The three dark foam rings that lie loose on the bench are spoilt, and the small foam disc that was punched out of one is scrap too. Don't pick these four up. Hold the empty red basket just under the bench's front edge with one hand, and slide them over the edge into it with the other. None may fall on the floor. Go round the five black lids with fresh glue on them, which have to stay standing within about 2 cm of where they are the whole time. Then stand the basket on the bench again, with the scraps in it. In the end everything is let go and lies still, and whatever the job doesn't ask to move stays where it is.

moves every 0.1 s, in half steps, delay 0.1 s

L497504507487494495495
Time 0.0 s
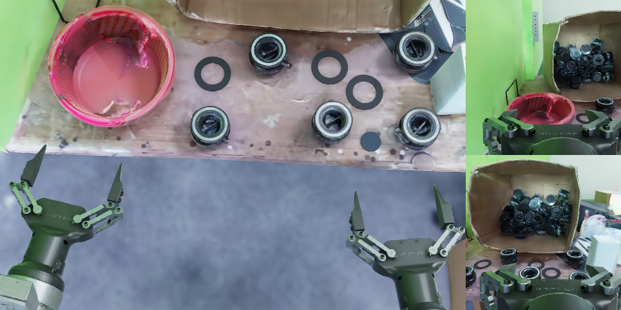C575 R556740309493528596600501507103e562719146 L455738320522524595597502477104e426721160

L494510512473490490495
L498496517473488488491e488530548
L494496518471486488494e485534559
L500498518471490488491
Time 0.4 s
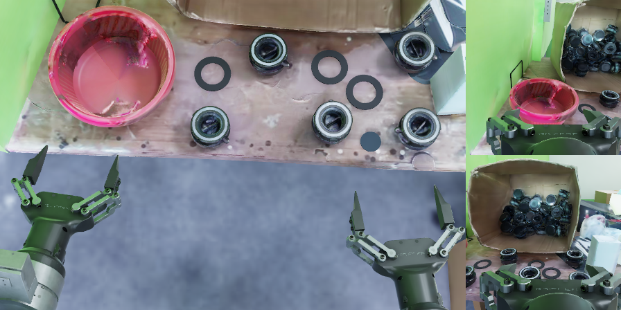C575 R556740309493528596600501507103e562719146 L454741322517538591598493484098e427725164

L498496519473488488494
L496504517472490492491
L499506515469490491494e370472632
L496504517469490491491e416478624
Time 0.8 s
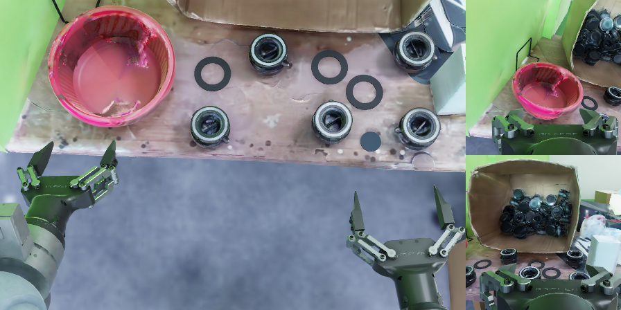C575 R556740309493528596600501507103e562719146 L453743325514559580598479498088e403726187

L492504520472490492494
L492506520471488490491
L492508520471488490494e491498594
L490506521475482491491e492494584
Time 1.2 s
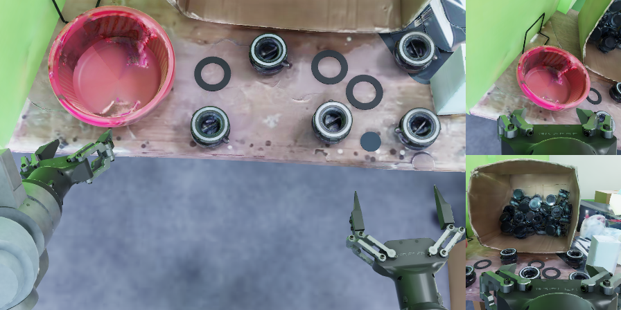C575 R556740309493528596600501507103e562719146 L453745328514575565595472511078e395725208

L490506519480474492494
L495508515484470491492
L499508515486470491495e508498554
L499510513486468491492e458458567
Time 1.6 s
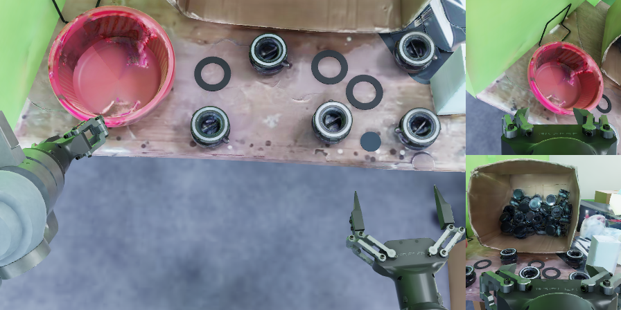C575 R556740309493528596600501507103e562719146 L451747331508583556589469533069e396725223

L491510514486468493494
L491510514487470495492
L489510515487468495495e441406583
L489508517487468495492e456412578
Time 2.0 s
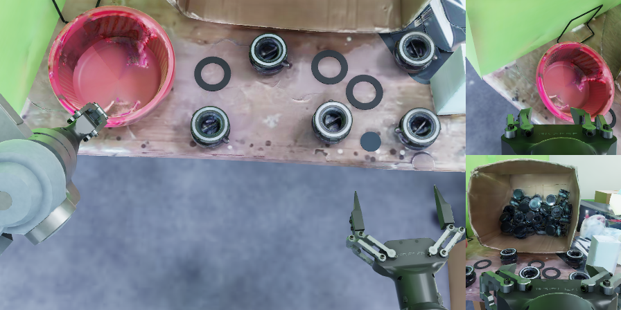C575 R556740309493528596600501507103e562719146 L451749333502588548576468557061e387712238

L490506519488468494494
L491506516488468494492
L491510512486470493495e492440553
L491504512491482498500
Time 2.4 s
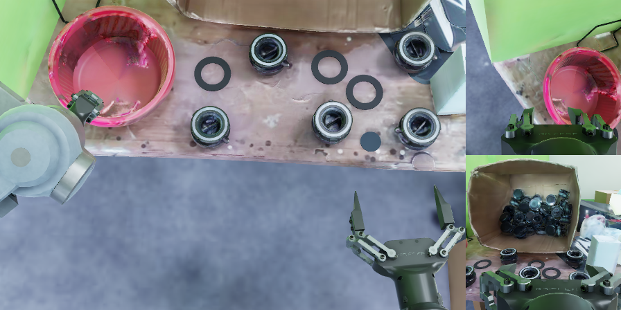C575 R556740309493528596600501507103e562719146 L450752335497592538559471576052e382698251

L489504515493480497494
L495510507488472494495e504466534
L496504509493480495500e498462529
L494498510498494500500
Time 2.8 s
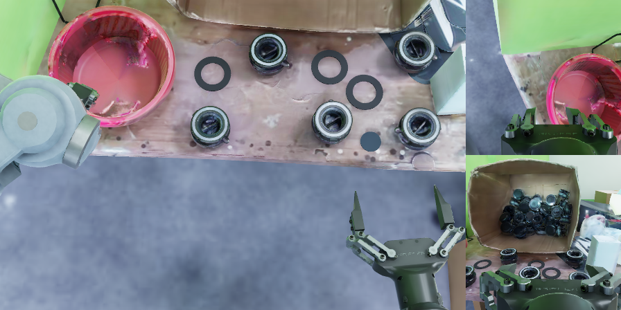C575 R556740309493528596600501507103e562719146 L449753337495595531545474586047e382692258

L494500501
hold
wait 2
L499520504
L498540509
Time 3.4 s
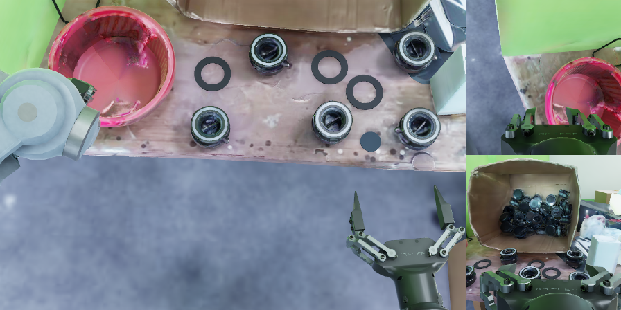C575 R556740309493528596600501507103e562719146 L448753337494595530543475587047e382689259

L496552509
L494550510e498494502
L495530507e493482506
L492516508
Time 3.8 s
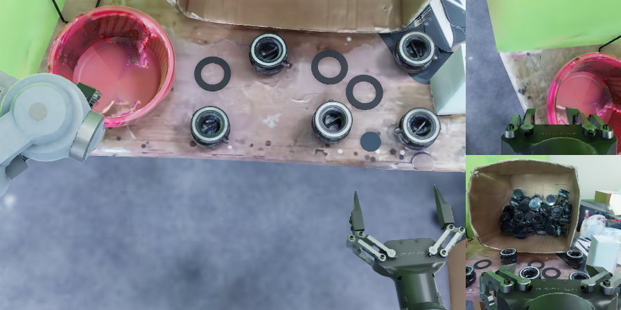C575 R556740309493528596600501507103e562719146 L448762339494595530544476586047e382691259

L496514511
L499514504500500500460
L500506500500500500460
L500500500502500500466
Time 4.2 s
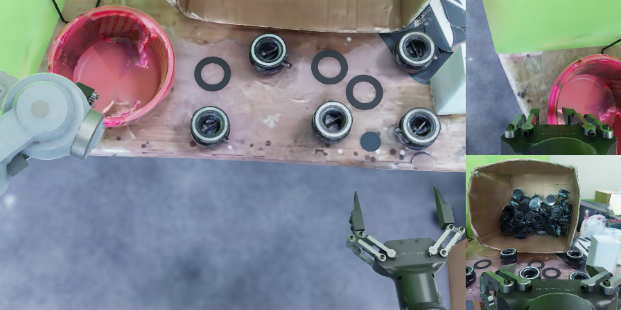C575 R556740309493528596600501507103e562719146 L447765340494595530544475587025e382690260

L500500500502500500485
L500500502500500500486
L500500502500500500486
L500500502500500500486
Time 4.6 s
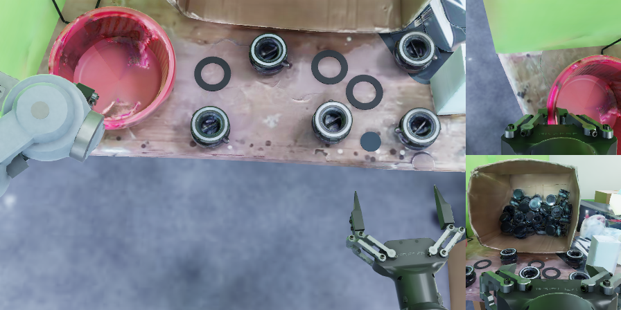C575 R556740309493528596600501507103e562719146 L447765340494595530544475586015e382690260

L500472500
L500444500
L501452506e490470509
L503482503e493480506
